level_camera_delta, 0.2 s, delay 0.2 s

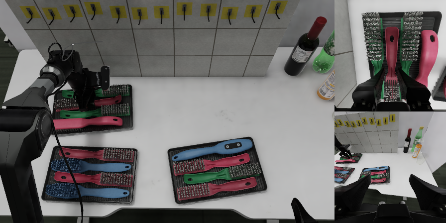R 285 595 99, -13 48 87, 99 10 10, 99. L -276 817 469, 4 100 3, 7 3 -100, 33. Camera 853, -3 89 46, 100 3 0

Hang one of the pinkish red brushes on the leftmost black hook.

L501504500500499500499
